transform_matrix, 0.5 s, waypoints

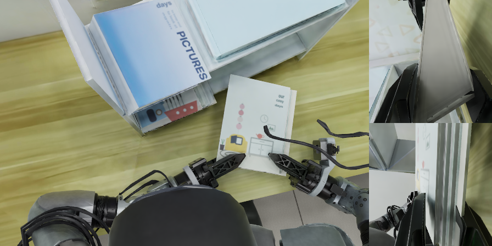R 134 -181 82, 65 76 3, 9 -3 -100, 20. L 148 -111 87, 30 -95 -11, 14 15 -98, 39. Camera 119 0 712, 18 -4 -98, -19 -98 0
right matrix: 0.757 0.085 0.648 0.134 -0.648 -0.029 0.761 -0.181 0.083 -0.996 0.034 0.082; gripper: 0.020
left matrix: -0.945 0.138 0.296 0.148 -0.275 0.155 -0.949 -0.111 -0.177 -0.978 -0.108 0.087; gripper: 0.039

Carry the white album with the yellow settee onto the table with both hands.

right matrix: 0.752 0.083 0.654 0.120 -0.655 -0.025 0.755 -0.186 0.079 -0.996 0.035 0.082; gripper: 0.000
left matrix: -0.946 0.147 0.290 0.134 -0.269 0.146 -0.952 -0.114 -0.183 -0.978 -0.098 0.089; gripper: 0.000
